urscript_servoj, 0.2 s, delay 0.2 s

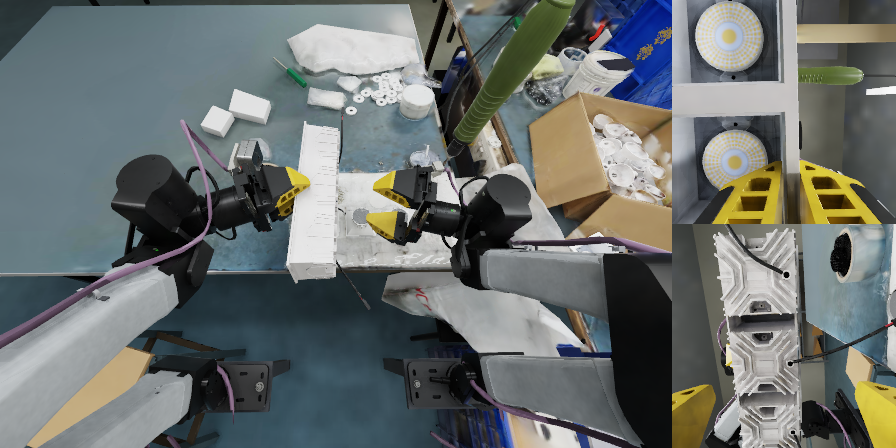R joints 1 90 22 66 -75 91, 285 -69 174, 26 97 0, -4 1 -100, 94. L joints -5 70 28 41 64 -90, 283 52 236, 35 -94 -2, 3 -1 100, 8. Camera 58 4 556, 44 -1 -90, -1 -100 0
servoj([0.0098, 1.5732, 0.3914, 1.1559, -1.3038, 1.5874]) # right
rq_move(2) # right
servoj([-0.0957, 1.2281, 0.4803, 0.7137, 1.1101, -1.5634]) # left
rq_move(232) # left

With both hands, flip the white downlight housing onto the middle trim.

servoj([0.0637, 1.5230, 0.3911, 1.1300, -1.2382, 1.5868]) # right
rq_move(0) # right
servoj([-0.0957, 1.2281, 0.4803, 0.7165, 1.1088, -1.5642]) # left
rq_move(255) # left
